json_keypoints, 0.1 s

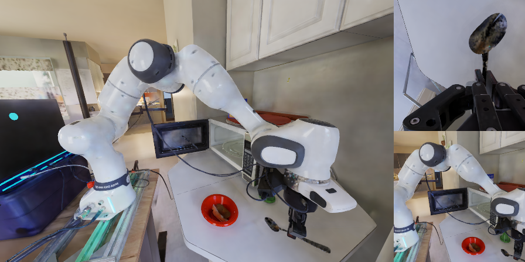R 614 -276 78, 0 0 -100, 66 75 0, 10. Camera 298 -511 493, 13 95 -28, 99 -15 -4
{"arm": {"points": [614.3, -275.6, 198.0, 604.6, -287.2, 78.1, 624.1, -264.9, 78.0]}}

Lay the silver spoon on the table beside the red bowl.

{"arm": {"points": [600.1, -253.9, 203.1, 593.1, -261.9, 83.2, 606.4, -246.7, 83.1]}}
